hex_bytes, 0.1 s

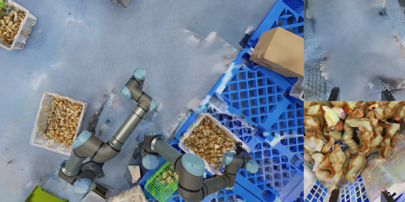R 659 1382 -536, 15 99 2, -10 -1 100, 47. L -105 1404 -135, -17 87 -47, -81 15 57, 48. Camera 1749, 1 99 -13, 100 -1 0

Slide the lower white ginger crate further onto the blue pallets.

84189780F85F7E88CB743800800800800800800742
